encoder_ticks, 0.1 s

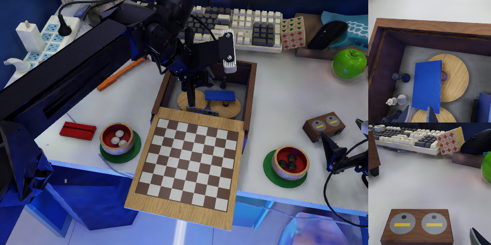R joints -15 126 47 68 -43 -9, 487 -315 56, 87 46 -16, 47 -88 1, 87. L joints -27 146 144 -52 21 55, 534 -23 121, 31 -57 -76, -95 -14 -28, 13. Camera 75 -28 605, 57 8 -82, 13 -99 0
1875,3481,2583,2826,1557,1951,87,1742,3713,3688,1454,2290,2672,13

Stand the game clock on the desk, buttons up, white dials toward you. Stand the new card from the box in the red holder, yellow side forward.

1875,3481,2583,2826,1557,1951,88,1783,3709,3683,1368,2409,2747,14
